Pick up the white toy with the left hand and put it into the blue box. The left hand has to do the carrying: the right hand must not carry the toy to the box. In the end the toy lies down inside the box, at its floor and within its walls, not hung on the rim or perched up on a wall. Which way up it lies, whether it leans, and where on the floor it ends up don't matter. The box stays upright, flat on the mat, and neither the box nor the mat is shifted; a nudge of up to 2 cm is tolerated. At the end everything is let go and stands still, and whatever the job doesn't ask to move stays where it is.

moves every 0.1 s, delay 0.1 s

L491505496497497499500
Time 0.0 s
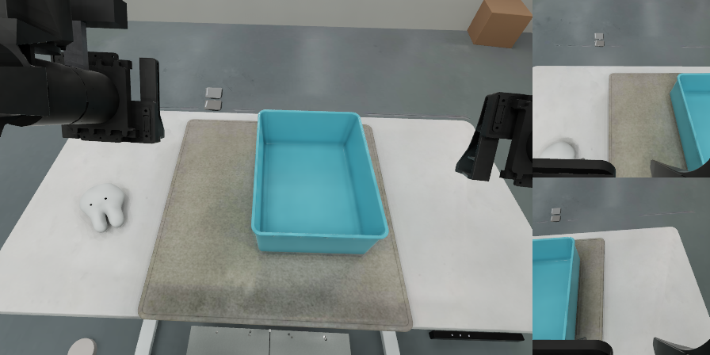C553 R581581314508567574599502488073 L455578329508565576600499491073

L481509492495494499500
L473519487490489498500
L470530482486486497500
L479531481486488497500
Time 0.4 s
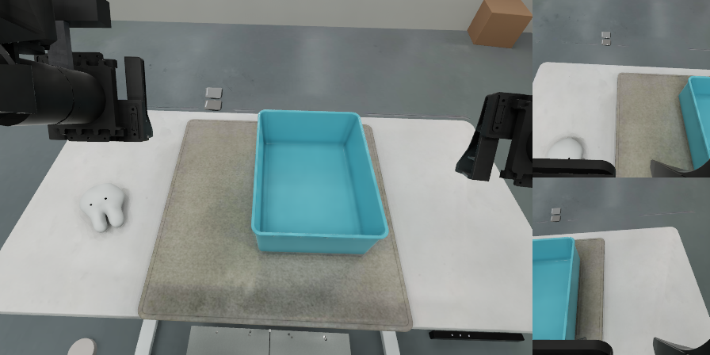C553 R581581314508567574599502488073 L448579329502567575600498500073

L481539480482486496500
L481545479480484495500
L476551478477480495500
L474554476476478495500
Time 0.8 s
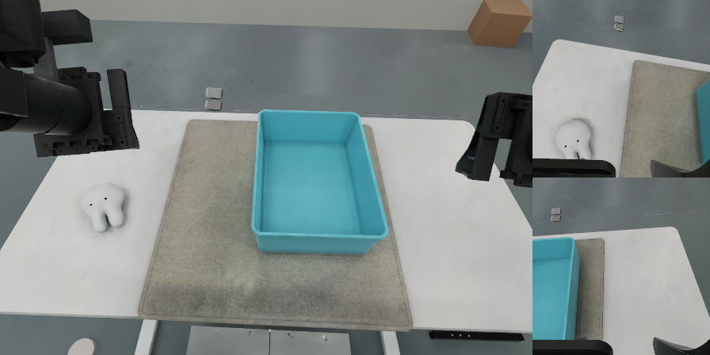C553 R581581314508567574599502488073 L442587326496575566599494514073

L476554476476478495500
L477553476476477495500
L479551478478479495500
L482546480480481496500
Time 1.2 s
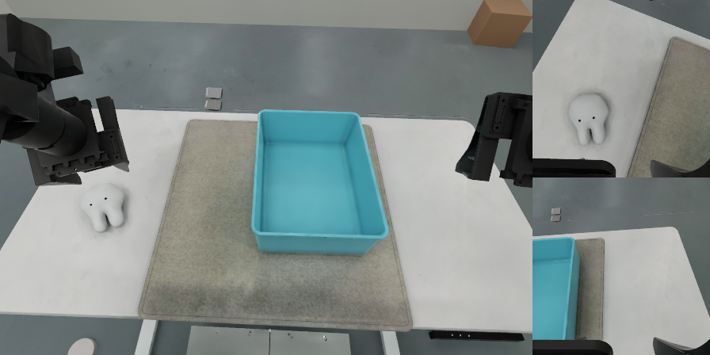C553 R581581314508567574599502488073 L435600323488586549594494535073

L485540481483484497500
L490532484486488498500
L492528486489490499500
L494526487490492499500
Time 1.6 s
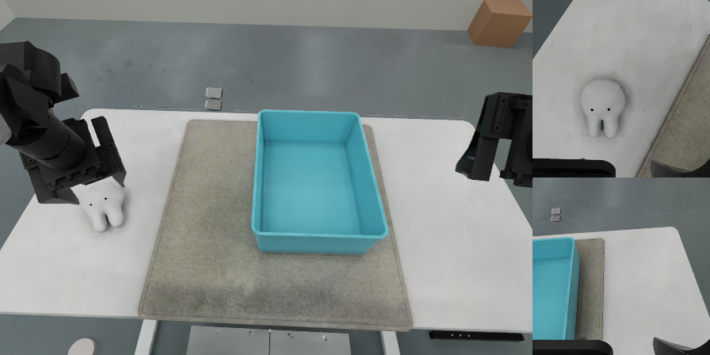C553 R581581314508567574599502488073 L431609321485592537588496546073

L494524488491493499500
L494522490492494499500
L494521492493495500500
L494520492494495500500
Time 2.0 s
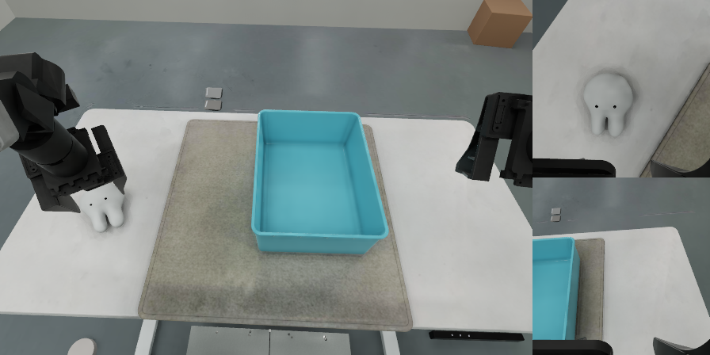C553 R581581314508567574599502488073 L430612320484593533587497549073

L494520493494495500500
L494519493495496500500
L495516494495496500500
L497513493496497500500
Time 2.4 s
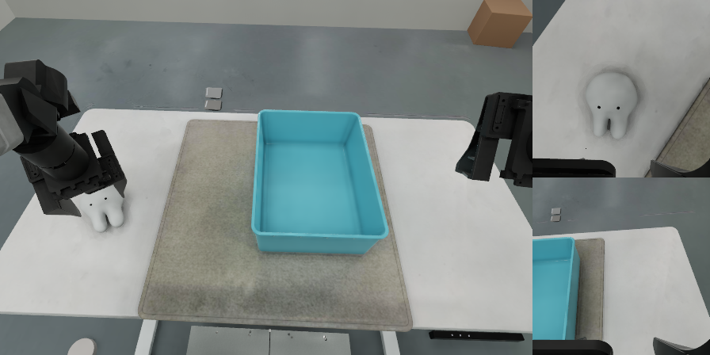C553 R581581314508567574599502488073 L429615320484594531586498551073

L497511493496497500500
L497511493496497500500
L497511493496498500500
L498510493496498500500
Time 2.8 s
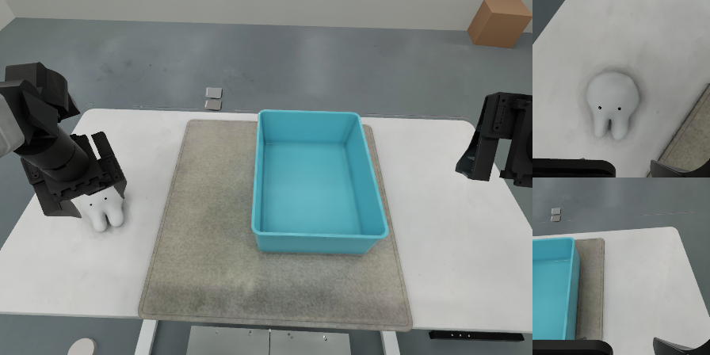C553 R581581314508567574599502488073 L429616319484594530585498552073

L499506496497499500500
L499502498
hold
hold
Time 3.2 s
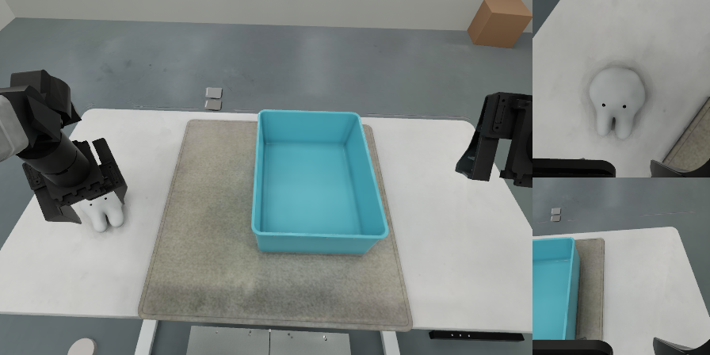C553 R581581314508567574599502488073 L428618318483595527585500553073

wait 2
L496508503
L492517506500502500500
L488528511500504500500
L487534515501506500500
L489533518502506500500
L492529520504505500500
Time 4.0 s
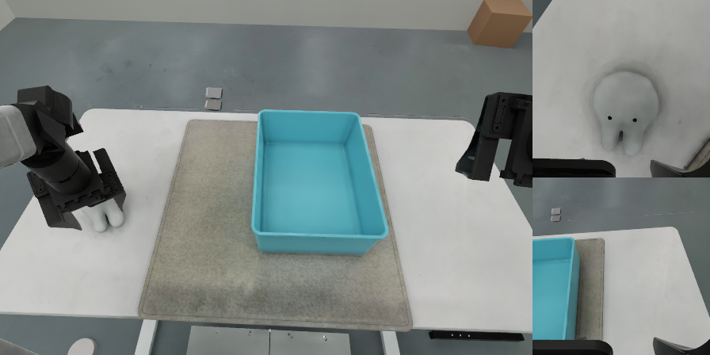C553 R581581314508567574599502488073 L423629320483596523585502553073

L495520518505504500500
L497514515505504500500
L499507512504504500500
L500504509503503499500
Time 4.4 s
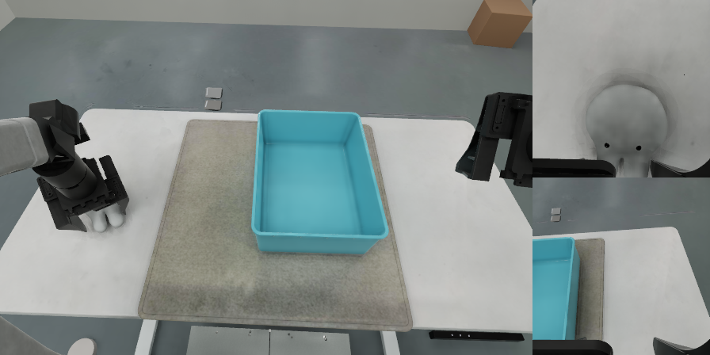C553 R581581314508567574599502488073 L422634323482595526585502553073

L501503506502503499500
L502502505502503499500
L502501504502503499500
L502501503501503499500
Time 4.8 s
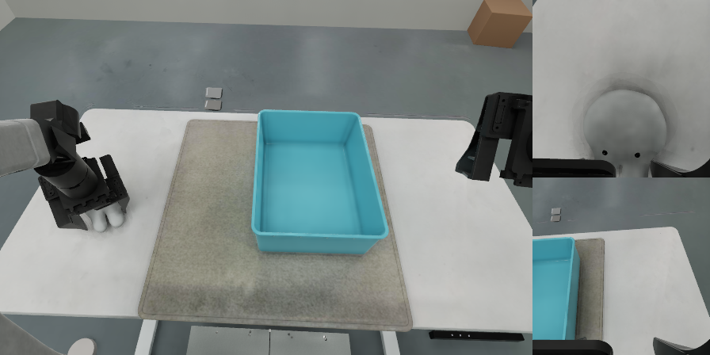C553 R581581314508567574599502488073 L422634324482595527585502553073

L502501503501503499493
L502501502501503499493
L502501501501502499487
L501501500500501499487
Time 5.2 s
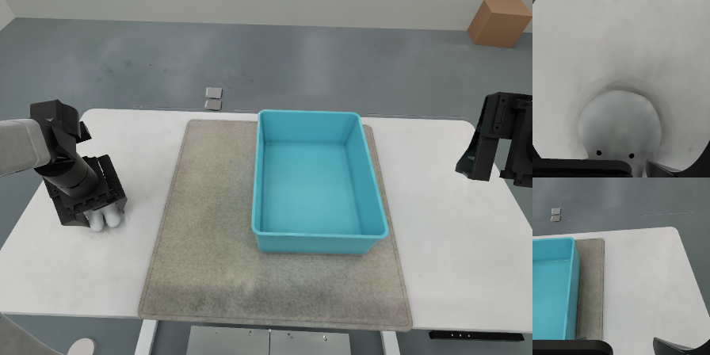C553 R581581314508567574599502488073 L422634325483595528586501551061

L501500500500500499487
L500500500500500500487
L500500500500500500493
L500500500500500500487
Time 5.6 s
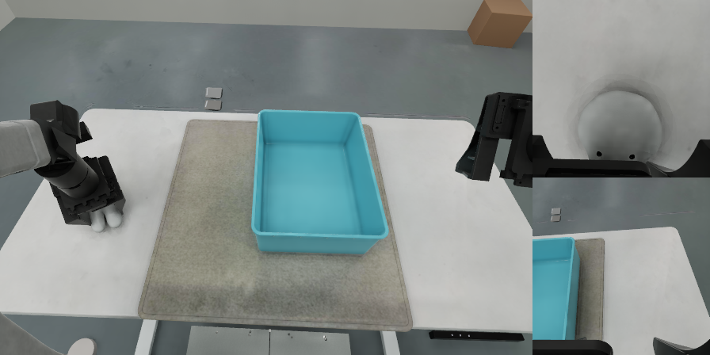C553 R581581314508567574599502488073 L422634325484595528587500550051

L500500500500500500493
L500500500500500500493
L500493500500500500493
L500487500
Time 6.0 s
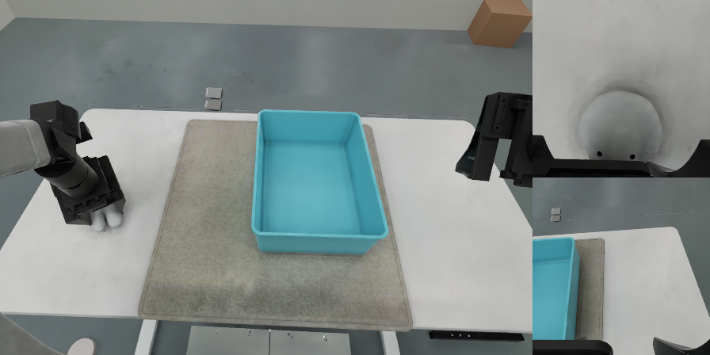C553 R581581314508567574599502488073 L422634325484595528587500550050

L500474500
L500462500
L499456502
L499455501
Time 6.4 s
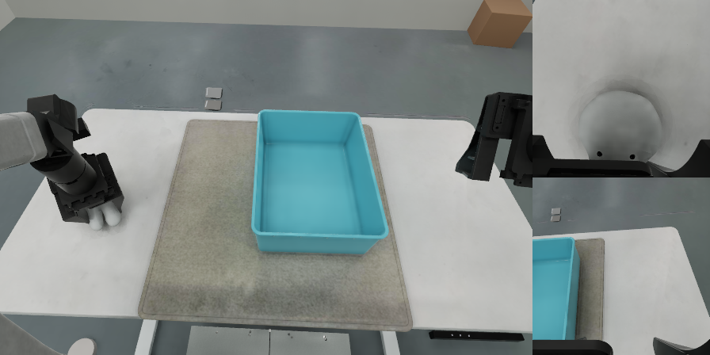C553 R581581314508567574599502488073 L422629325484595527587500550050

L500467498
L501479496
L501487495
L501488497
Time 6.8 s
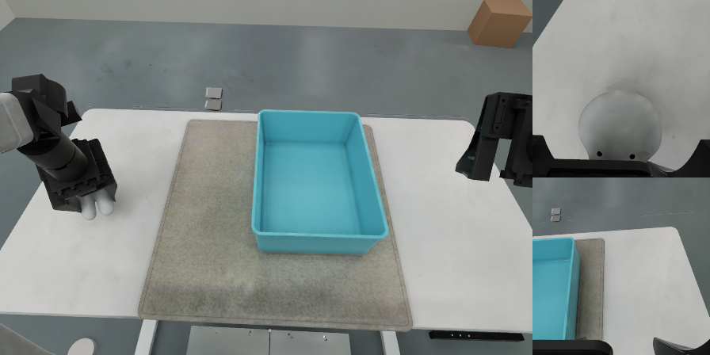C553 R581581314508567574599502488073 L422624325484595527587500550050

L500488499
L500487500
L499488502
L499489503
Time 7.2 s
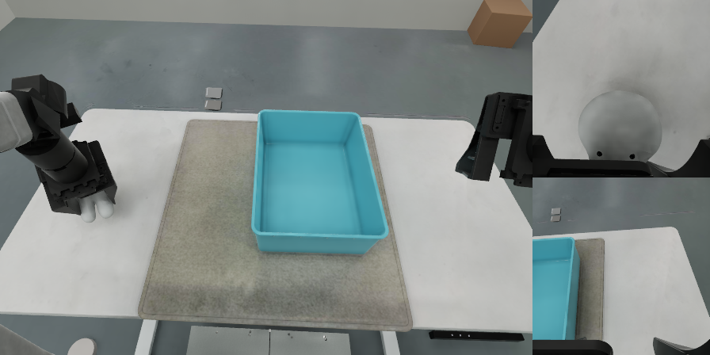C553 R581581314508567574599502488073 L422622324484595526587500550050

L499494503
hold
L500502499
L500502499
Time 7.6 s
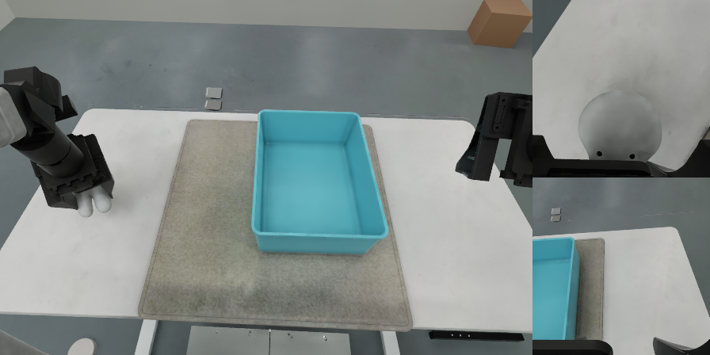C553 R581581314508567574599502488073 L422620325484595528587500550050

L500502499
L500502499
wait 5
L510494499
L519486499
L534472499499502500490
L547459502501503500490
L553450503502505501490
L553449500502504501490
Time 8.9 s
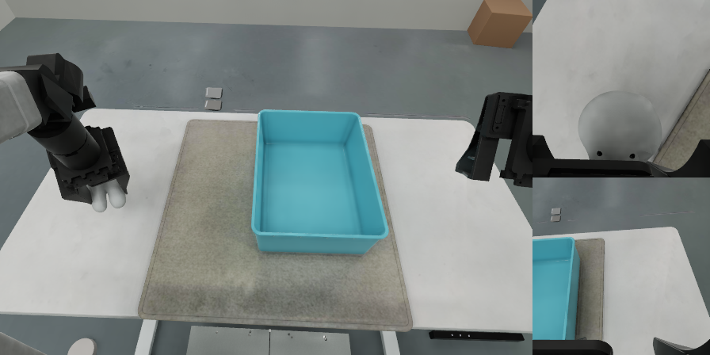C553 R581581314508567574599502488073 L436611326487595530590499543050

L547460495499503501490
L542470492498502501490
L538477490497502501490
L523486491497500502490
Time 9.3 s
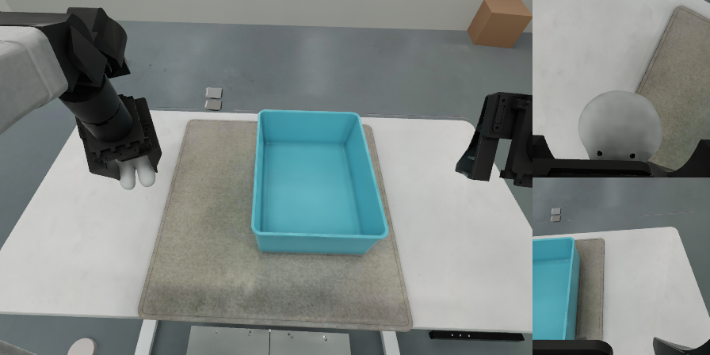C553 R581581314508567574599502488073 L453599326491594532594498534050

L525489494498501502490
L530493496498502502490
L538492498498503502490
L531496500
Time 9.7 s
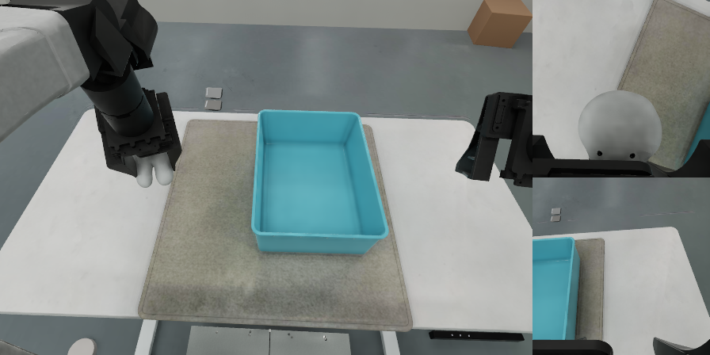C553 R581581314508567574599502488073 L464595325492594532596498528050

L530500501499502501490
L531504500498502502490
L538503501499503502490
L532503502499503502490
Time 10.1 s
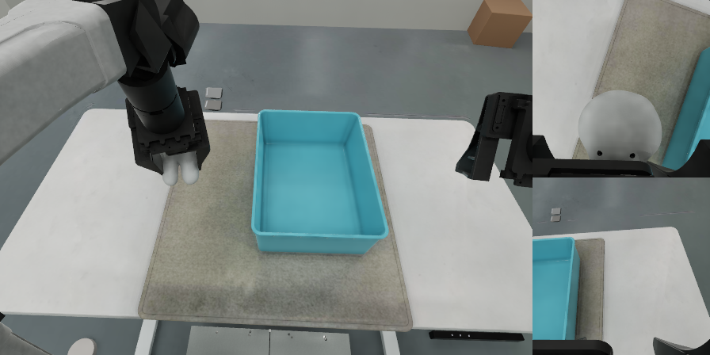C553 R581581314508567574599502488073 L472595324494595531597499523050

L532502502500502502490
L532502503500502502490
L539502504500503502490
L531503502500503501490
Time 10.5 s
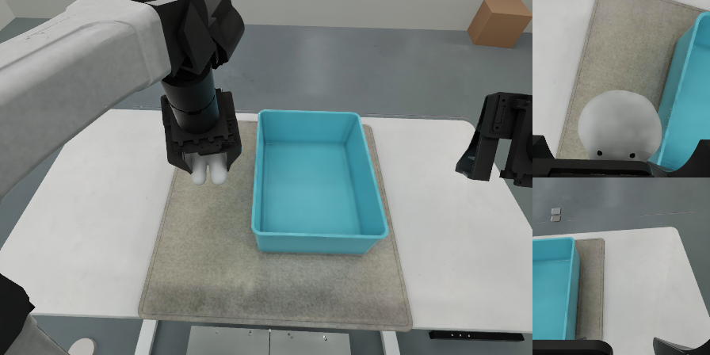C553 R581581314508567574599502488073 L484595324496595532599499517050

L532504501499502502490
L533503501499502502490
L541503504500503502490
L532504501500503502490
